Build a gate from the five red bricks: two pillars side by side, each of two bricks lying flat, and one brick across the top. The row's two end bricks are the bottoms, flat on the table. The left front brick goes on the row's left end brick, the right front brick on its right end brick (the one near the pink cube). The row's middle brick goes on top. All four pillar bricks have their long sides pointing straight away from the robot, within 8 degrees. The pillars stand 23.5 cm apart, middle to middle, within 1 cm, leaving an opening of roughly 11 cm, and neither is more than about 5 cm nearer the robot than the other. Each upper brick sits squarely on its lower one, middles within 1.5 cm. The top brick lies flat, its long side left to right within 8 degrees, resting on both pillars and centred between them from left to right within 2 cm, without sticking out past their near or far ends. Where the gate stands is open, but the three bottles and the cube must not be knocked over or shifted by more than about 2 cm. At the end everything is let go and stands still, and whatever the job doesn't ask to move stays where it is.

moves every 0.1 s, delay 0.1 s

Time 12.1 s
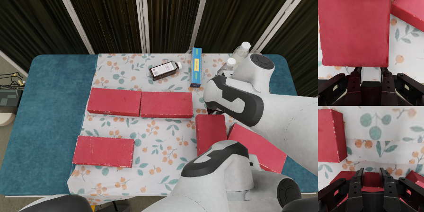C567 R564692322487599490599513499029e564558234 L565693256490599513600510500029e478563221

R501519474496497497500 L498507517
R501519474496497497500 L498506517
R501518474496497497500 L498506517
R501515474497497497500 L498504517
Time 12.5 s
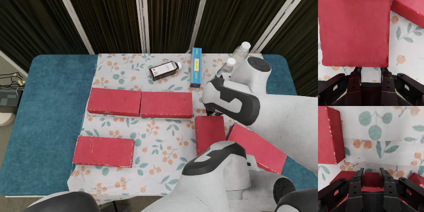C567 R564696321487599489599513499029e564559236 L565696256490599512600510500029e480564222

R501513474497497497500 L498501518
R501510475497497497500 L498499518
R501509475497497497500 L498498518
R502509475496497497500 L498497518
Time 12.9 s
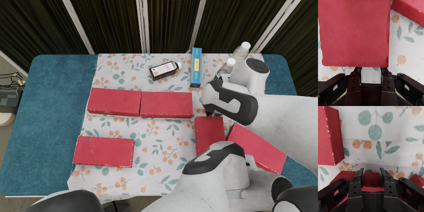C567 R564697321487599489599513499029e564560237 L565698256490599512600510500029e480565223

R502509474496497497500 L498498518
R502509474496497497500 L498498517
R502509474496497497500 L498498517
R501512474496497497500 L498501518
R501516474496497497500 L498505518
R500525474496496497500 L498513518502498500500
R499532474496496497500 L498520518502498500500
R499535474496496497500 L498523518
R499535475497496497500 L498524518
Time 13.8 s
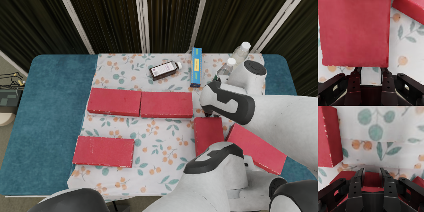C567 R563701321487599489599513500029e564561239 L565701256490599512600510501029e482566223

R500527479497496497500 L499517515
R501517484497496498500 L500510512
R501506492496496498500 L500502503502498500500
R501500500496497498500 L500500494
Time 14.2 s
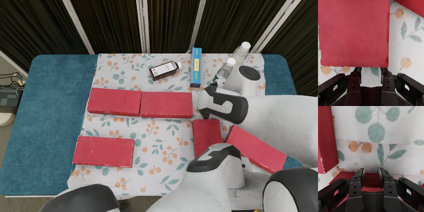C567 R563706321487599489599513501029e564563243 L565706256490599512600510502029e484568224

R501491506497497498500 L500492488500498499500
R501483513498497497500 L500483482498499499500
R502467514499497497500 L499465482494499499500
R503455512499498496500 L498448483491499499500
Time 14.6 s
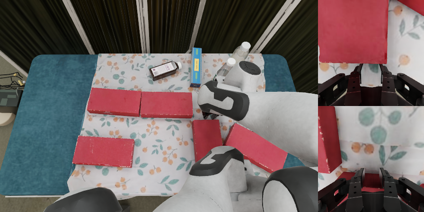C567 R562704323486598486599514502029e564563243 L566705253491599513600509503029e484568223

R511448505499500497500 L497438488489500500500
R519445498499503497500 L497435494489503500500
R533457489499507497500 L500450499492507499500
R545470483499510498500 L504467501494510498500
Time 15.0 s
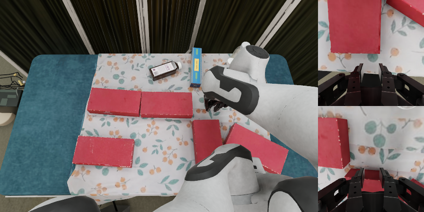C567 R563691327485598485599515502029e565561239 L569691252491599508600508503029e479563221

R546483481498511499500 L505483499495511498500
R547493478498512500505 L508493499496512499505
R545499476498512501505 L511497501497513498505
R543500475498513502505 L516499505499514498505
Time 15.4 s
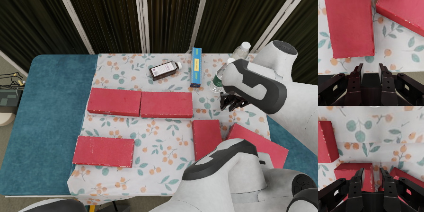C567 R578685324484598486598515492032e568559235 L571685255494599509600506493032e477562220

R531499478499509502500 L514501505499512498500
R531500478499509502500 L518504508500512497500
R532501477499510502500 L521506510501514497500
R537502475499512503500 L524507512501515496500
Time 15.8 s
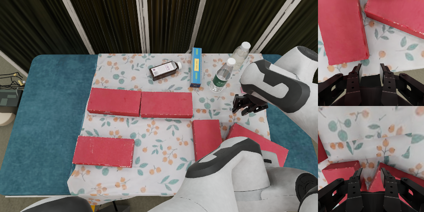C567 R590685321479597486597518481034e572559234 L576684257497599511598504483034e478563221

R530501478499510502500 L519506510501513497500
R532503477499510502506 L522508512501513497505
R533506477499511503506 L524509514501514496505
R534508476499511503506 L527509516501515496505
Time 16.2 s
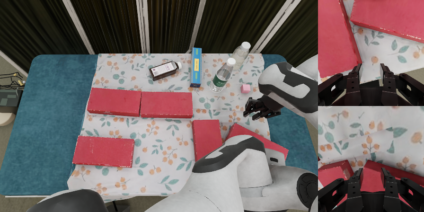C567 R601686316475596488593521470037e575559233 L582686260502599514596502472037e481566223

R529508479499509503500 L522508515501513497500
R526509480499509502500 L521508514501511497500
R521509483499508502500 L520507513501511497500
R518508485499507502500 L519506511500510497500
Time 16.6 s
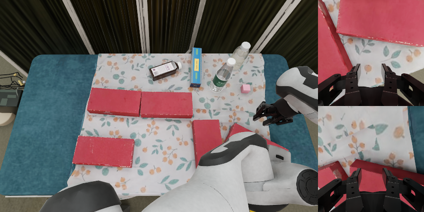C567 R610687311471595491589524461040e578559233 L588688263507599516593500462039e485569225

R515508487499506502500 L516505510500509497500
R513507488499505501500 L514504510500508498500
R511506490499504501500 L511503509500507498500
R510505491499504501500 L510502508500506498500
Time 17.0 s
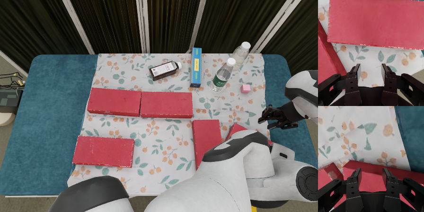C567 R615689309468595492586525456040e580560233 L593689265510598516590498456039e487572227

R509504492499503501500 L509502507500506498500
R509504493499503500500 L508502507500506498500
R510504493499503500500 L508502507499506498500
R508504494 L506502506499505499500
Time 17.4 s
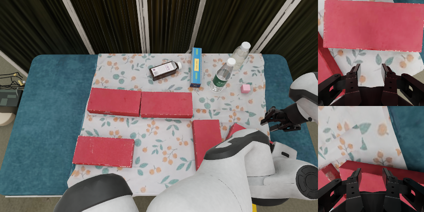C567 R618689307467594493584526453040e581560233 L595690267512598517588497453039e488573228

R505503496 L504501505499504499500
R503503497 L503500503499504499500
R502503498 L502500502499503499500
R502502498 L502499502499503499500
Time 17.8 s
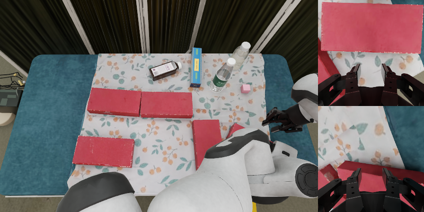C567 R619690306467594494584526452040e582560233 L596691267513598517588497452039e489574229

R502502498 L501499502499503499500
R502502498 L501499502499503499500
R502502498 L501499502499503499500
R502503498 L501500502499503500500
R501502498 L501500502499503500500
R501502498 L501500502
hold
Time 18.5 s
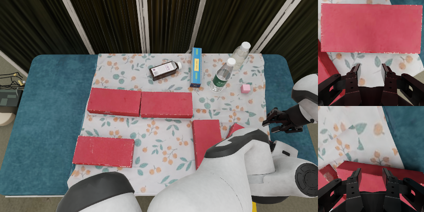C567 R619690306467594493583526451040e582560233 L596690268513598517587497451039e489574229

hold
hold
hold
hold
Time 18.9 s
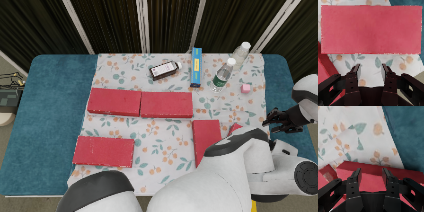C567 R619690306467594493583526451040e582560233 L596690268513598517586497450039e488575229

L500500498
L500500498
hold
hold
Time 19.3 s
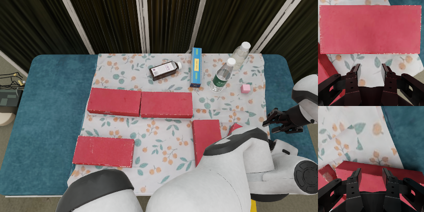C567 R620690306467594493583526451040e582560233 L597690268513598516586496449039e488575230

hold
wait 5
R499504500 L499503499
R499508499 L499507500
R499518499 L500517500
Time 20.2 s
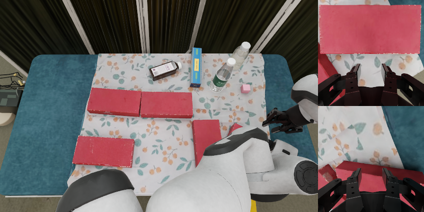C567 R619690306467594493584526451040e582560233 L597691268513598516586496449039e489575230

R499527498 L500526501
R499534498 L502533503
R499538497 L504537505
R496533495 L507532508
